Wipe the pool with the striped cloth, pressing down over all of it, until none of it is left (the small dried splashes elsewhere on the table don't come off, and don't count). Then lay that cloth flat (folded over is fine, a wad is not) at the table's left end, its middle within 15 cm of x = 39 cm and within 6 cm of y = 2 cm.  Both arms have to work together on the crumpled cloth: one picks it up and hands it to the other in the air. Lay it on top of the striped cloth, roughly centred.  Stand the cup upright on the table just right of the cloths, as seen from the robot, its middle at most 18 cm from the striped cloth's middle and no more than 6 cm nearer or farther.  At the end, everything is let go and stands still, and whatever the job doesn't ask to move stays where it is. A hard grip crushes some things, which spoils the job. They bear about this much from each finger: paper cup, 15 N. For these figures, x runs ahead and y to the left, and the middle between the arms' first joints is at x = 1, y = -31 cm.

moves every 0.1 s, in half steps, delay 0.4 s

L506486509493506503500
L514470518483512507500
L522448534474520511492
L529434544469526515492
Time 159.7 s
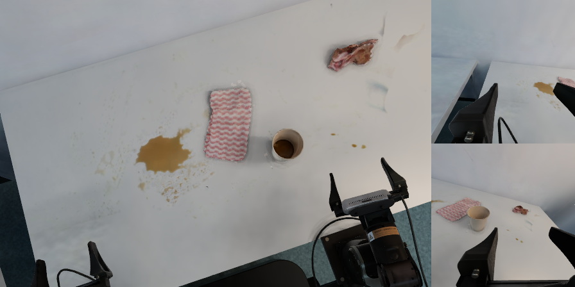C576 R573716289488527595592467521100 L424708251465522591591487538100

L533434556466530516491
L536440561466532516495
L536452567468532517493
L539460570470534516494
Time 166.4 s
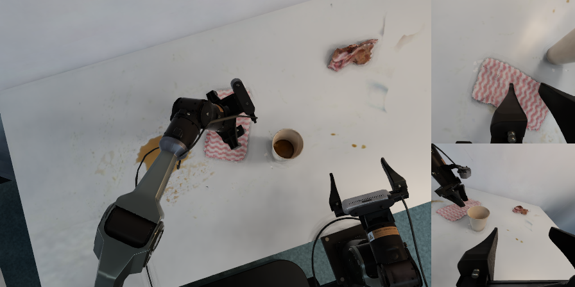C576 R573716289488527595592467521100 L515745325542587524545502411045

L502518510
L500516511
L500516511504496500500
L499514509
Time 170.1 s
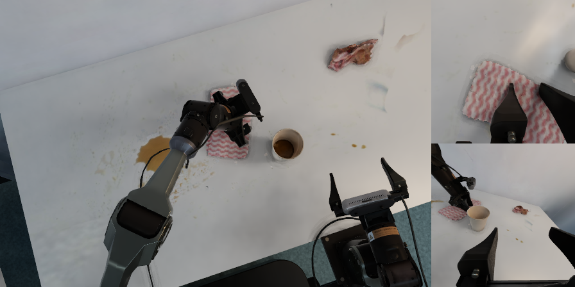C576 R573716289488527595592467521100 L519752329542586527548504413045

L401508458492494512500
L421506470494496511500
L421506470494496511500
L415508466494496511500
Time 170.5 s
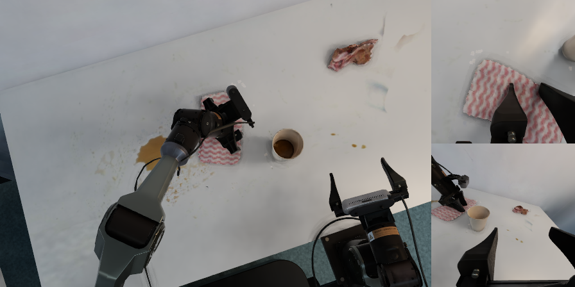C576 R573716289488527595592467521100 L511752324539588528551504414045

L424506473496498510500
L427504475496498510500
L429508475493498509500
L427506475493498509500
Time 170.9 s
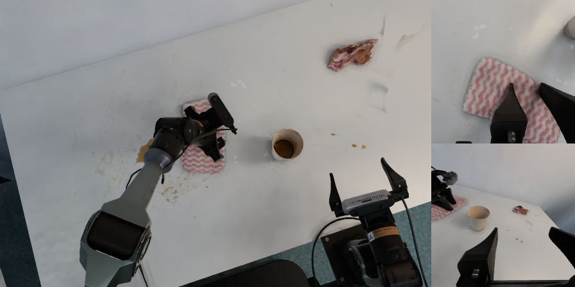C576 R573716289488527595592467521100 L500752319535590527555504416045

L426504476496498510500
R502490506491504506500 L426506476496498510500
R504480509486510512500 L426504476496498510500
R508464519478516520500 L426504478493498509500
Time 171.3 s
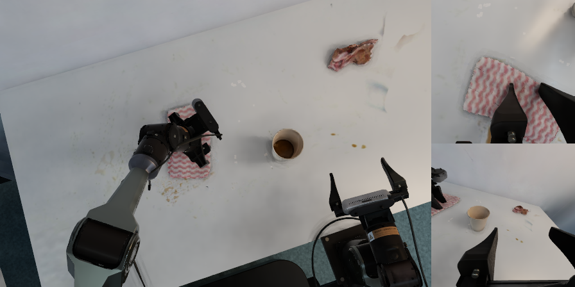C576 R573716289488527595592467521100 L491752315532591526557504418045

R510452524473520524500 L425504479493498509500
R511452532468526528500 L426504476493496509500
R511454539468530528500 L425504474493498509500
R511462547468532528500 L426504472493498509500
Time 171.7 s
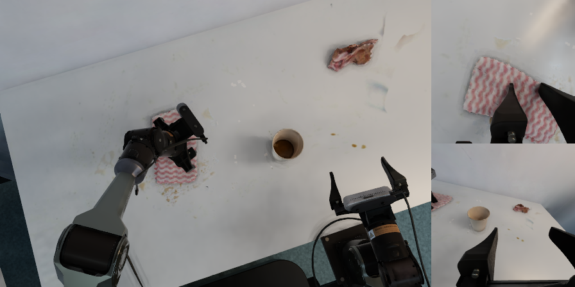C576 R573714290489532594594472521100 L482753312528592526559504420045

R508464553470534527500 L427504474493498509500
R508470562471536525495 L427504474493498509500
R507472566472536520495 L426504472493498509500
R508480572474538517500 L426504472491498510500
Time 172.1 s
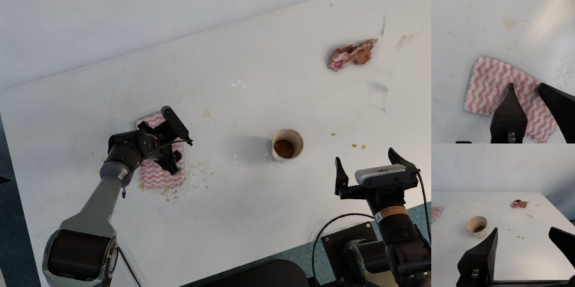C576 R574706294496546589599488511100 L473753310525594525562505422045

R507486577476540516500 L428504471491498510500
R505494582477544513500 L428504471491500510500
R505498587479544513500 L426504472493500509500
R504506589482544509500 L421504470492498507500
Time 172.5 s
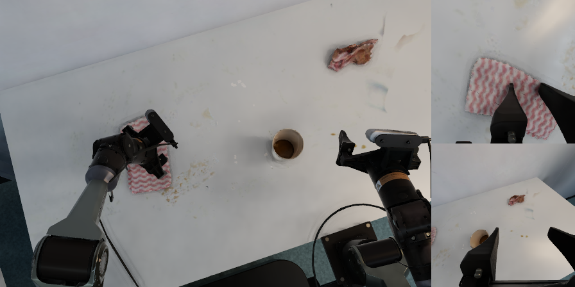C576 R574701304504561579600503492096 L463753307521595525565505424045

R503512587483544507500 L416504469494498507500
R504512563488532503500 L431504474493498505500
R505516561492532501495 L425504474493498505500
R505522565493534499495 L414502474495498504500
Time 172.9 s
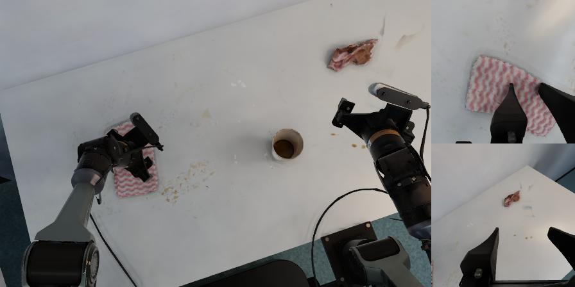C576 R573700318516572568594509468095 L454753305518596523566506425045

R505522561493532499500 L417502476495498504500
R504530563495534498500 L410502474497496503500
R506536567497534497500 L408500475496494502500
R505534561497532497500 L415500476496496502500
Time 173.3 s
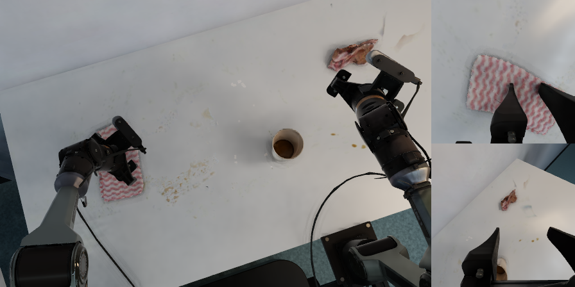C576 R573703330526577558586509450092 L444753303516596523568506427045

R504540559498534496500 L414500479496496502500
R505546561500536494500 L413500477496494502500
R505546556500534494500 L418500479496494502500
R507546549501530493500 L420500483498494501500
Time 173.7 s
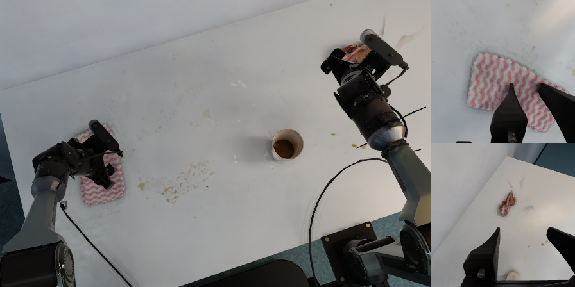C576 R572708341535579550575508434091 L431753300515596522571506430045

R508540540503526492500 L426500487499494503500
R507534534503522492500 L433500488
R508528529503520492500 L442498489
R507520523503516492500 L449498492498496501500
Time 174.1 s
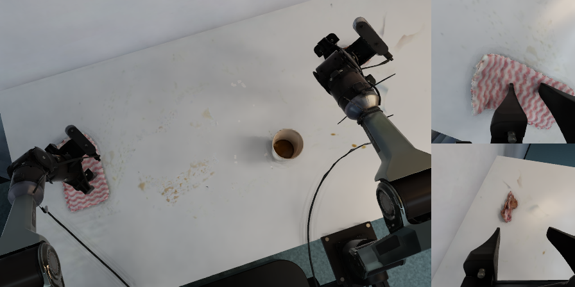C576 R571717351544579542562507422091 L420753297514597522573505432045

R508514519501512493495 L454498493
R508510514502510495495 L460498492
R507508512502508495500 L463498493
R507508512502508495500 L464498495
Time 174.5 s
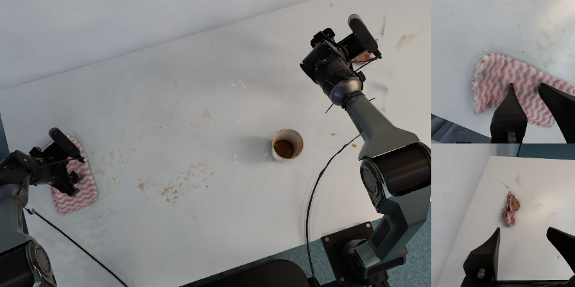C576 R571723356550578538553507415091 L412753296514597522574505433045

R507508512500508494500 L464498495499496503500
R507508512500508494500 L463498493
R507502508500506494500 L470498495
R508500503500504496500 L474498495
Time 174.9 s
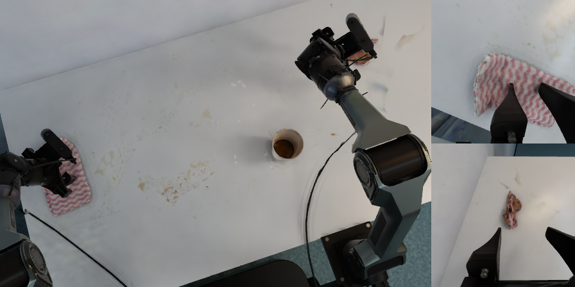C576 R571726359552577536549507413086 L408753295514597522575504434045

R507496501 L479498496
R507496501 L480498497
R507496501 L480498497
R507496501 L480498497
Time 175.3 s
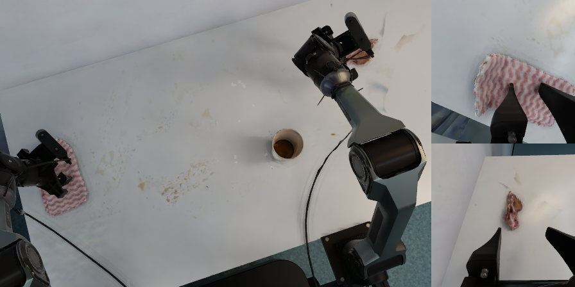C576 R571728360554577534546507412086 L406753295514597522575504434045

R505496502 L481498497
R503498501 L481498497
L480498497
L480498497
L481498497
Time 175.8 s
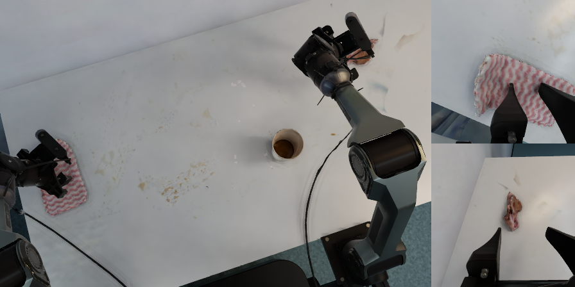C576 R571728360555576534546507411086 L406753295514597522575504434045

L481498497
L480498497
R508518514496500500500 L490494497
R517538526490500497500 L500490500
R524558538484498498500 L499462498
R534568540480498499500 L499434498
R529554529483500500500 L499432498
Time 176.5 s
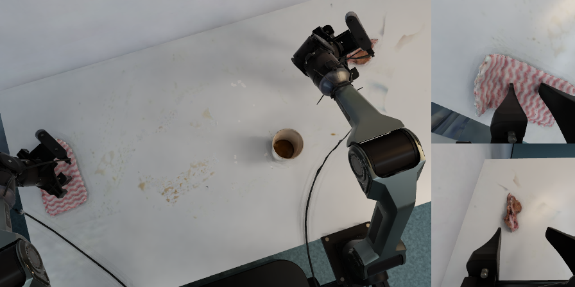C576 R572728361556576534546506411086 L406753295514597522575504434045

R523548521486500502500 L502418506506488500508
R518546518487500501500 L502406516518474501508
R517544515490500502500 L504404520526462500516
R515542511494500502500 L507410517527454498512
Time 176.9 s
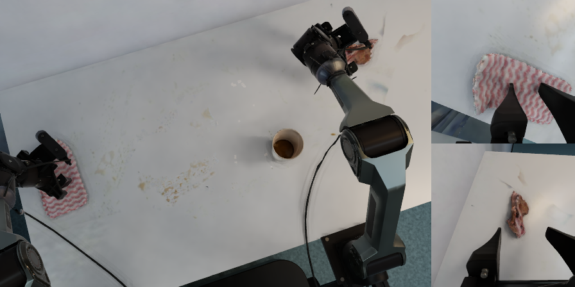C576 R575736367557577529547499412086 L406752292514597518575502434045

R513538506 L509418516529450497517
R511538506 L505420517531448496512
R509536507 L505420517532448498517
R511532506 L503422518530452499512
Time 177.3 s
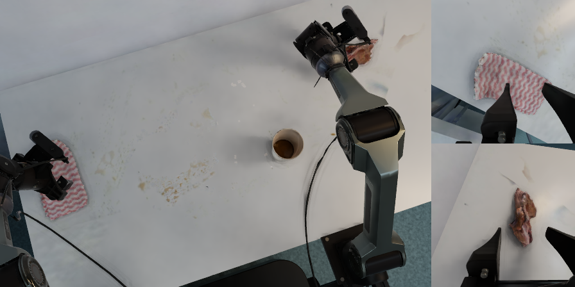C576 R577744370557578525547493412086 L408744291513597521582501443061

R510526503 L499428520526462500506
R509518501 L499434520524470501511
R508510499 L501438519522474500511
R506508498 L503438518522476500506
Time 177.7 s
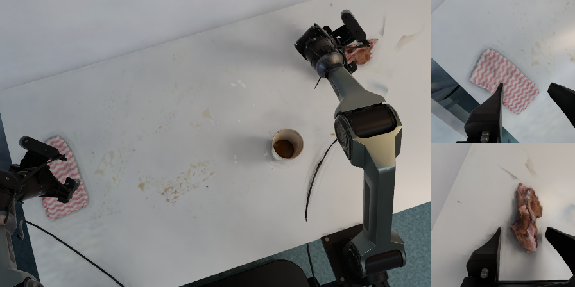C576 R578749371557579524547493412086 L411738290509594532594502467082

R506508498 L503438518522476502500
R506508498 L501444519520482503500
R506508498 L499444520520482503500
R505506496 L501442519520482503500
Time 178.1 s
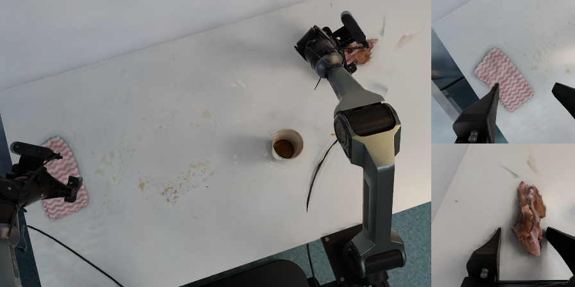C576 R579751372557579524547493412086 L411734290504592538599503483095

R504506494 L499446520520486503500
R502506495 L497450520517490504500
R502504495 L495454519514496503500
R502504495 L497454519514496503500
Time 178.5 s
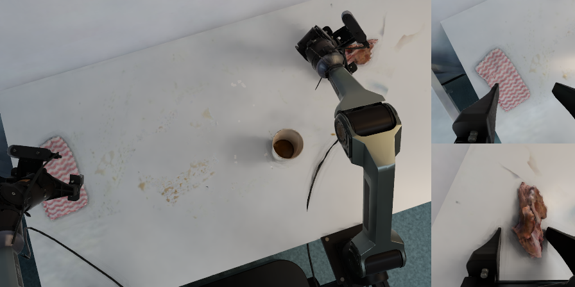C576 R579751372556579525547494412086 L412732290501591541600502493096

R502504495 L497454519515498505500
R502504495 L495454519515498505500
R501504497 L496460517512498504500
R501504497 L495470515510498503500
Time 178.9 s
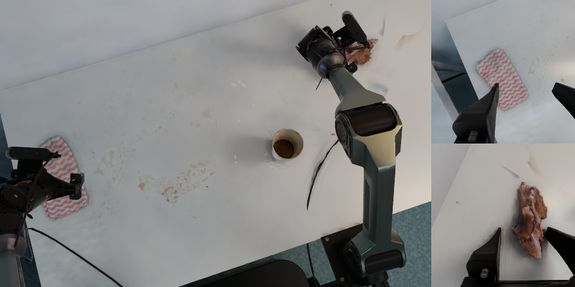C576 R579751372556579526547495412086 L412731290500590543600502497096

R501504497 L497482510507498501500
R501504497 L500492504
R501502497
R501504497
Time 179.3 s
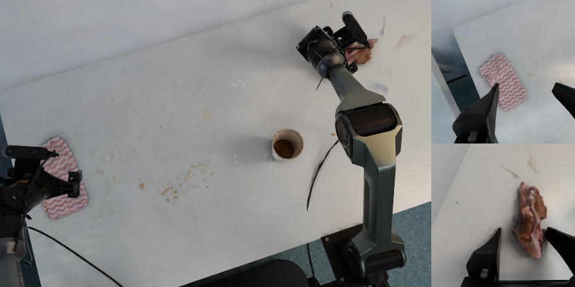C576 R579751372556579526547495412086 L412727292498589546600504497096

R501502497
R501502497
hold
hold
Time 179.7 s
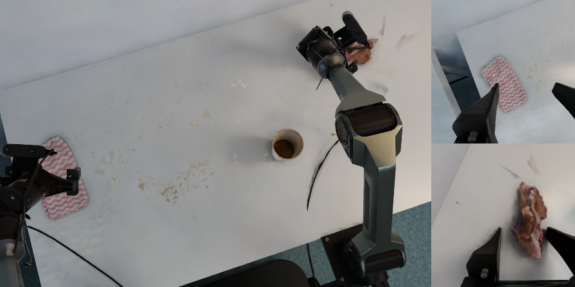C576 R579751372556579526547495412086 L411725293497587549600504498096

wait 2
R501502497498502501460
R501502497498502501460
R499502498498500501460
R497502499500500500460
R496502500500500500460
R496502500500500500460
R497502499500500500460
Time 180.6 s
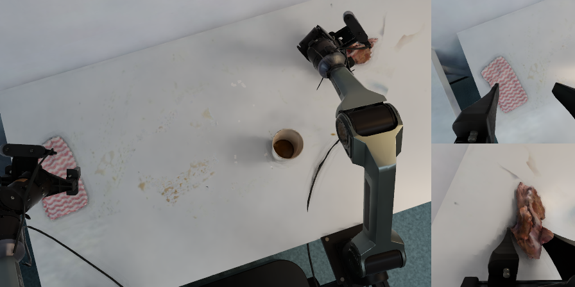C576 R580751372556579525547494412052 L411725293497587549600504498096

R495472498500498500490
R494442496499494498490
R487418488500484496490
R476396488505472491490
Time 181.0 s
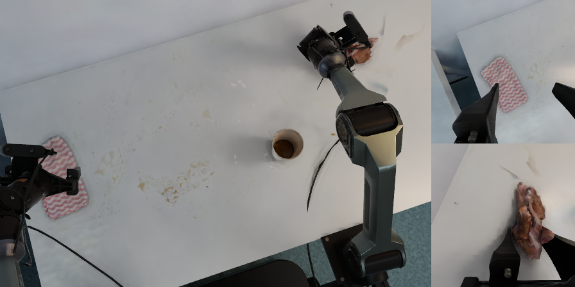C576 R580751372556579525547494412051 L411725293497587549600504498096

R469386498511468491490
R458396502515458490490
R454410504514452488490
R447422502514446486490
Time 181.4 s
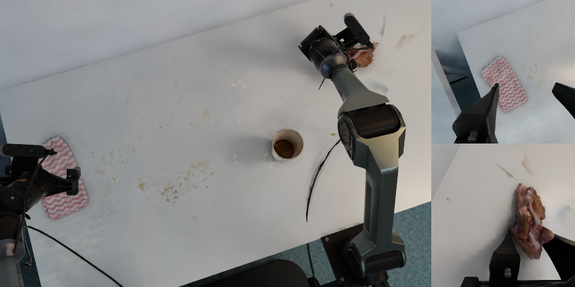C576 R580748367557580521549487414051 L411725293497587549600504498096

R441426503516442487490
R434426501516442487490
R430426498517442489490
R427426495517442489490
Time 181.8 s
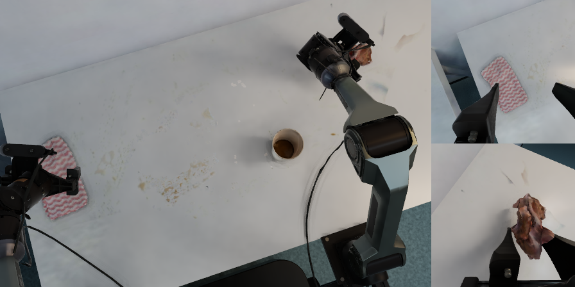C576 R577739361557577530563482425051 L411725293497587549600504498096

R423428492515442490490
R423428490515442490490 L517496506496494491500
R423430490515442490490 L537488511492490481500
R422432488515442490490 L559480517490482470500
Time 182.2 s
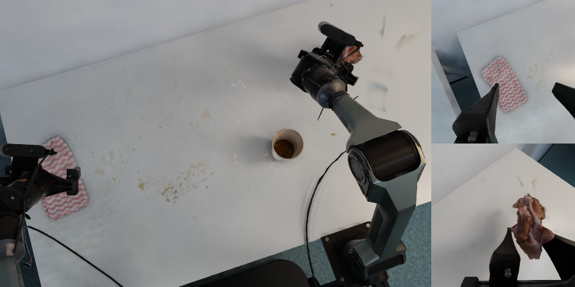C576 R570734356551573545580477445051 L411725293497587549600504498096

R419434487513442490490 L570476519487478462500
R418434484513442490490 L579476520485474458500
R419436481511442491490 L582476521485474457500
R418440479511442491490 L584476522484474455500
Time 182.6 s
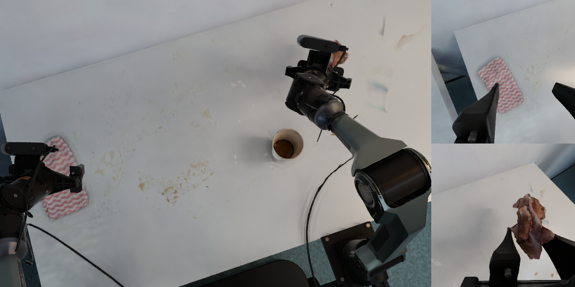C576 R561729350542569558591471469051 L415724294500588548600499502096

R417442477511442491490 L583476523484474455500
R416442474512442493490 L584478522482472456500
R414444470512440493490 L584478522482472456500
R416446467512440493490 L583480523480474456500
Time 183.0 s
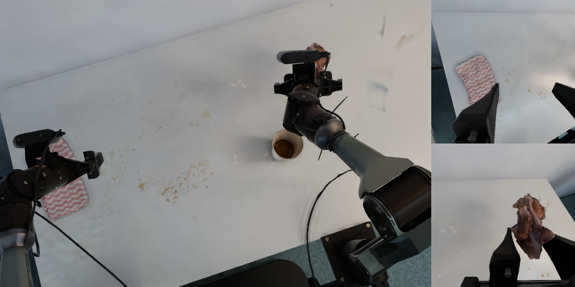C576 R553725345530567568593463495051 L428720297513589543596479516096

R415448466512442493490 L580482522478474457500
R414450464510442494490 L577484520475476459500
R413450462510442494490 L575486519473476459500
R412454458509442494490 L575486519472478462500
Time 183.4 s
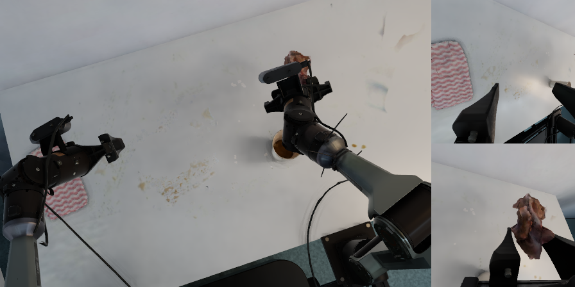C576 R545723338515566574587456521051 L442716301527588539585459533096

R410456454509442496490 L577488519470478463500
R411460452507444497490 L575488519470478463500
R413460451507444497490 L575490519469478461500
R412460449507444497490 L574490517469478461500
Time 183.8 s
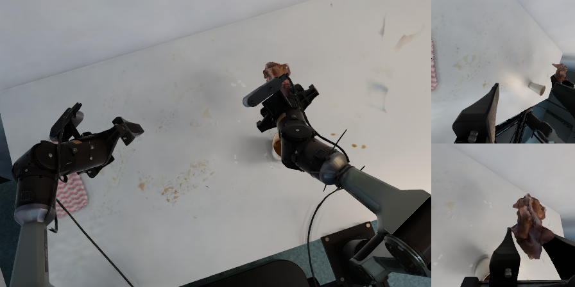C576 R536721331500566576573449544051 L455713305540585535569447550096

R412460447507444497490 L574490517469478461500
R414462448506444498490 L571490516470480464500
R420462452506450500490 L564490515474482467500
R431458463506460504490 L548492513479488476500
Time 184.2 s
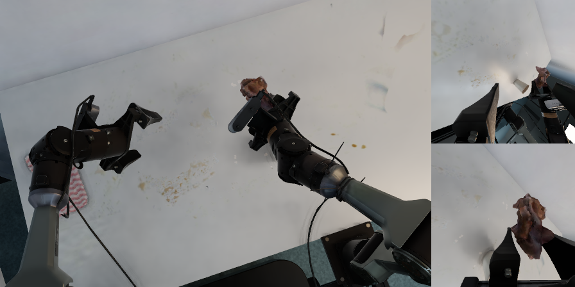C576 R527720324485567572554444563051 L467711308553580528549444567096

R437454472507466508490 L533494508486492482500
R439450477508470510490 L522496506491496489500
R440448481509472511490 L517496504492498490500
R442446485510476513490 L515498505493498492500
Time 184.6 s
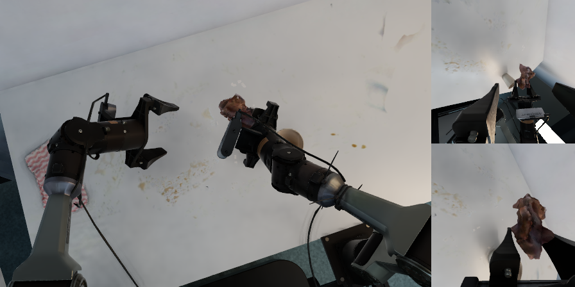C576 R519721316473571565530442576051 L479710311564573525530447579096

R445446488510478515490 L512498504495498493500
R452446494510482515490 L510498503
R453448495509484516490 L505498502
R452448494509484516490
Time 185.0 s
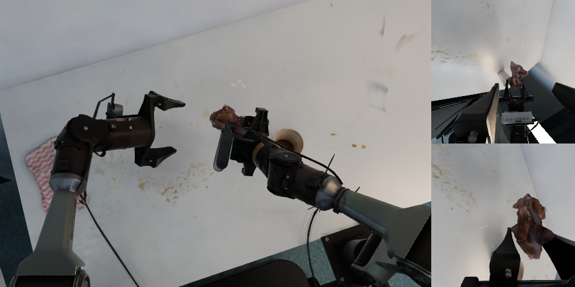C576 R516722312468574560517443580051 L482709312567570524523449583096

R451448492509482516490
R454450493509484516490
R457448496509488516490
R460448501509490518490
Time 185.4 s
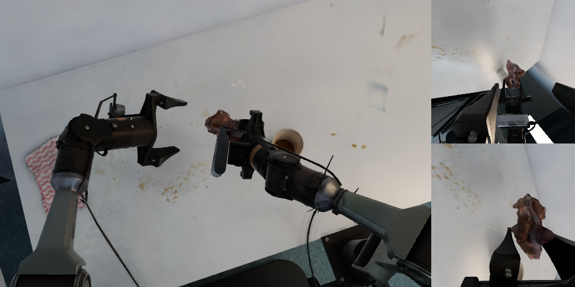C576 R514721310466574557511443581051 L483708312568569524521450584096

R462448502509492518490
R465450504509494518490
R465450504509494518490
R471456503509494516490
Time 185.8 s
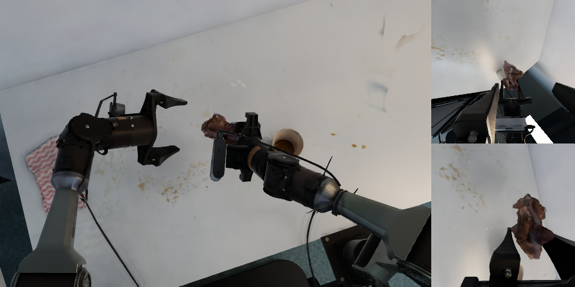C576 R512721309464575555507443582051 L483709312568569524521450584096

R482470503506496510490
R492484501504498505490
R498494501
hold
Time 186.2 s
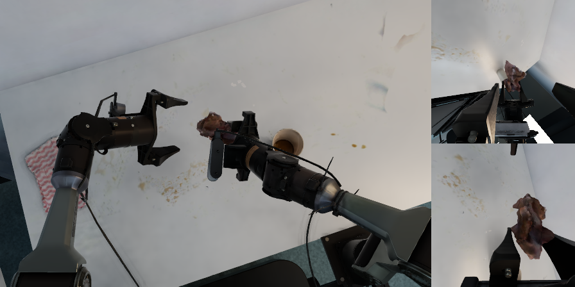C576 R509718309460573556508442581051 L484708312569569523522450584096

hold
hold
hold
L521510509
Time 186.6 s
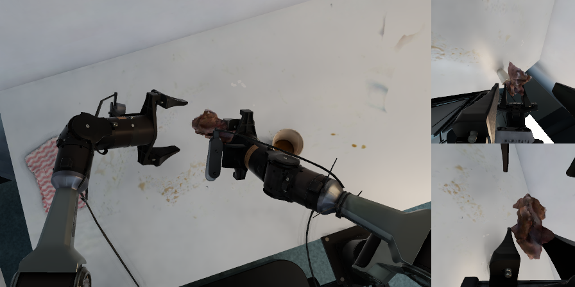C576 R507715309456570557509440580051 L484708312569569523522450584096

L541520516
L557530522
L555532525
L538524524
L528522521
L523520521
